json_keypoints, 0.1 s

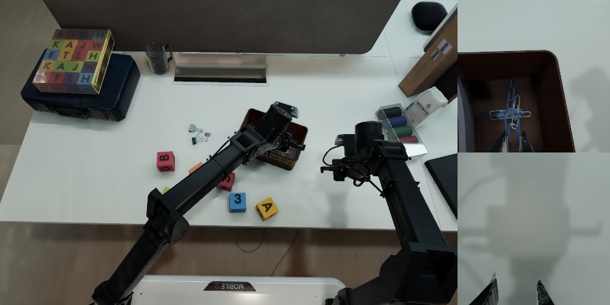R 361 -326 108, 18 -2 -98, 1 -100 2, 27. L 469 -154 135, 48 -48 -73, -49 -84 23, 8. Camera 55 -1 895, 42 2 -91, 3 -100 0
{"right": {"points": [338.6, -323.3, 225.9, 360.5, -302.1, 107.5, 360.8, -348.9, 108.5]}, "left": {"points": [410.7, -95.8, 222.3, 461.7, -165.4, 137.7, 475.4, -142.1, 131.4]}}

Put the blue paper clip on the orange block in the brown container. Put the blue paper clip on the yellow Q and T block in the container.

{"right": {"points": [332.9, -331.3, 223.1, 356.2, -310.0, 104.8, 353.7, -357.9, 105.5]}, "left": {"points": [414.6, -108.5, 206.7, 470.6, -176.4, 124.5, 481.9, -160.1, 121.2]}}
